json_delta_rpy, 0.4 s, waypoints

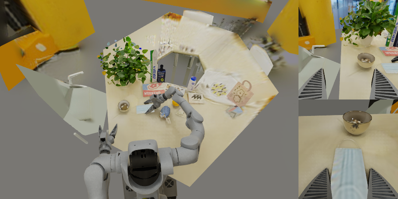R 550 -28 16, -2 71 -70, 100 3 0, 99. L 334 273 184, 92 3 -38, 2 -100 -2, 119. Camera -140 -25 1325, 51 -3 -86, -9 -100 -2

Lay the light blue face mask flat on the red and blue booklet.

{"right": {"position": {"x": -1.5, "y": 0.7, "z": -1.9}, "rotation": {"roll": -0.4, "pitch": 0.3, "yaw": 0.0}, "grip": 0.67}}
